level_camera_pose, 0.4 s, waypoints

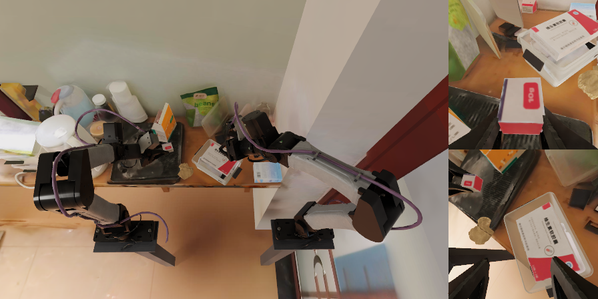R 20 718 421, -62 70 37, 75 37 55, 51. L -220 806 463, 84 43 33, 34 7 -94, 27. Camera 922, 1 87 50, 100 -1 0
R505679355438570537575537555051 L445702366584543533534507406027

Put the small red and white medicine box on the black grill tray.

R509682361456584531589545502051 L429705372552543574574519436000
